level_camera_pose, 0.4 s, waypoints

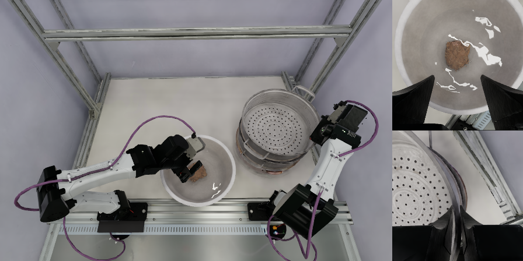R 439 740 407, 22 75 62, 86 15 -49, 9. L -53 794 317, 54 76 36, 56 0 -83, 84. Camera 953, -2 86 51, 100 2 0
R610685352522575562586515451009 L487698329554576536556500417084

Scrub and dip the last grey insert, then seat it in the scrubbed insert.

R610687351521578559585515450000
